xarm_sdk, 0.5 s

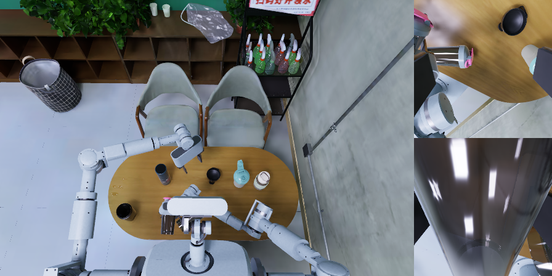R 312 195 68, -9 36 -93, 1 -93 -37, 81. L 509 53 367, -12 -12 -99, 65 -76 1, 87. Camera 65 -22 1526, 46 0 -89, 1 -100 0
right.set_servo_cartesian([311.8, 195.4, 68.1, -158.4, 4.4, 2.5])
right.set_gripper_position(785)
left.set_servo_cartesian([509.1, 53.0, 367.3, 179.3, 9.7, 40.1])
left.set_gripper_position(841)

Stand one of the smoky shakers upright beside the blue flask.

right.set_servo_cartesian([311.9, 195.2, 96.3, -158.4, 4.5, 2.6])
right.set_gripper_position(390)
left.set_servo_cartesian([509.1, 53.0, 367.2, 179.4, 9.7, 40.0])
left.set_gripper_position(846)
